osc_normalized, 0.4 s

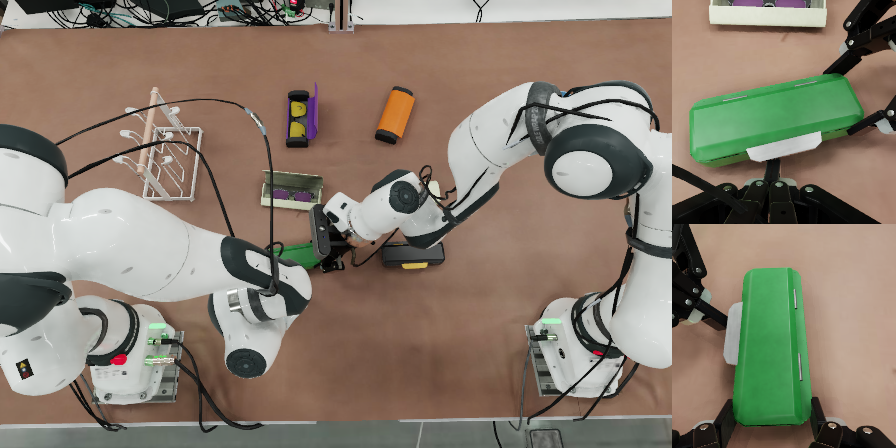R 194 89 19, -8 54 -83, 99 14 0, 64. L 124 167 23, 59 -7 -80, -12 -99 0, 0. Camera -97 36 1024, 35 0 -94, -1 -100 -1

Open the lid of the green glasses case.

[0.000, 0.000, 0.000, 0.000, 0.000, 0.000, -0.32, 0.055, 0.008, 0.156, 0.000, 0.000, 0.000, 1.00]
